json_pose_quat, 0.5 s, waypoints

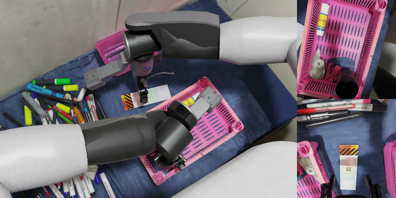R 426 -110 80, 1 3 -100, 95 -30 0, 66. L 216 -63 122, 0 0 -100, -97 -25 0, 67. Camera 124 51 900, 30 -19 -94, -54 -84 0
{"right": {"position": [0.426, -0.110, 0.080], "rotation": [0.009, -0.807, -0.590, -0.010], "gripper": 0.066}, "left": {"position": [0.216, -0.063, 0.122], "rotation": [0.001, 0.791, -0.612, -0.001], "gripper": 0.067}}

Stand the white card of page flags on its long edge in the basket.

{"right": {"position": [0.430, -0.097, 0.075], "rotation": [0.007, -0.807, -0.590, -0.009]}, "left": {"position": [0.215, -0.063, 0.122], "rotation": [0.002, 0.791, -0.612, -0.001]}}
